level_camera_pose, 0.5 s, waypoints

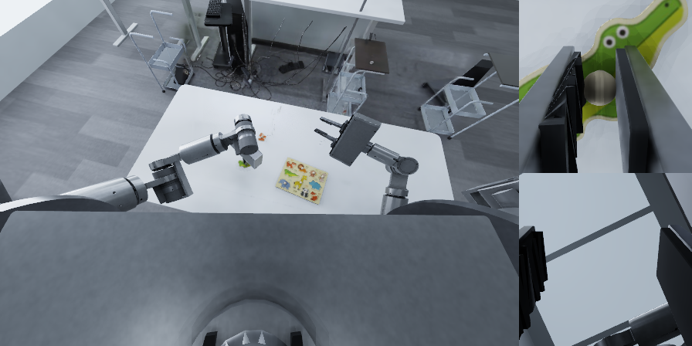R 240 505 407, -79 11 60, -18 90 -39, 41. L -48 741 369, -1 100 1, 69 1 -73, 11. Base. Head 0 68. Camera 794, 2 92 39, 100 -2 0
R560626352421511560482590461041 L488685342499600501569501427011 B500500500 E500500

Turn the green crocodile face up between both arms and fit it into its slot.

R560626352421510560482590461040 L488685342499600501569501427009 B495477473
